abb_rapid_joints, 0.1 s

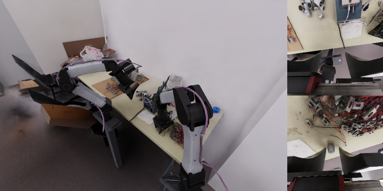R joints 58 110 71 -52 10 85, 167 -23 16, 14 -9 -99, -44 -90 2, 47. L joints -30 50 55 -69 -9 -18, 151 240 172, 45 -8 -89, -18 -98 0, 87. Camera -263 -290 647, 59 55 -59, 68 -73 0
T_ROB_R: MoveAbsJ [58.4,109.9,71.1,-51.9,9.6,84.6], vmax, fine, tool0;
T_ROB_R: g_MoveTo 47.3;
T_ROB_L: MoveAbsJ [-30.4,50.2,55.2,-69.2,-9.2,-18.1], vmax, fine, tool0;
T_ROB_L: g_MoveTo 86.6;

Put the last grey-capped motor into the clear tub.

T_ROB_R: MoveAbsJ [58.5,109.9,71.2,-51.9,9.7,84.5], vmax, fine, tool0;
T_ROB_R: g_MoveTo 42.0;
T_ROB_L: g_MoveTo 86.7;
